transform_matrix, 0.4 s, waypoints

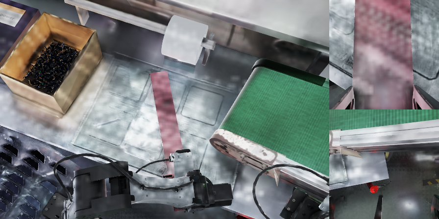R 276 -275 316, 49 0 -87, 0 -100 0, 98. L 250 38 37, 36 37 -85, 65 -76 -6, 59. Camera 15 -51 1154, 33 19 -92, 50 -86 0
right matrix: 0.873 -0.005 0.487 0.276 -0.006 -1.000 0.001 -0.275 0.487 -0.004 -0.873 0.316; gripper: 0.098
left matrix: 0.671 0.646 0.363 0.250 0.532 -0.761 0.372 0.038 0.517 -0.057 -0.854 0.037; gripper: 0.059

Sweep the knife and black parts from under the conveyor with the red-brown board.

left matrix: 0.803 0.258 0.538 0.273 0.203 -0.966 0.161 -0.007 0.561 -0.020 -0.828 0.055; gripper: 0.018
